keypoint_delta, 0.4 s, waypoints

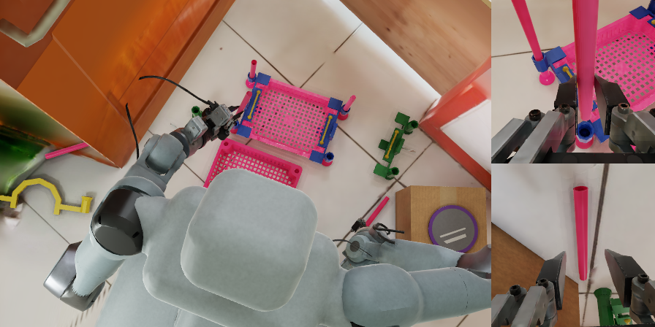R 346 1718 95, 21 94 27, -78 0 62, 37. L -16 1616 404, 61 60 52, 63 3 -78, 15. Camera 1792, 0 99 16, 100 0 0

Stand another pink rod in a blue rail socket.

R500500500504500497497500503 L503511502491499511511500488
